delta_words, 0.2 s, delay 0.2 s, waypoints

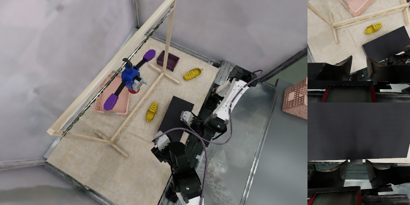R 210 925 145, -55 80 25, 42 0 91, 63. L 33 773 28, -49 66 57, 76 0 65, 50. Camera 1007, 0 95 31, 100 0 0

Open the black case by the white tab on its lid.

R right 2 down 7 away 3 tipaway 1 tipright 1 close 1 L left 4 up 1 away 1 tipaway 1 ccw 1 tipleft 1 open 1
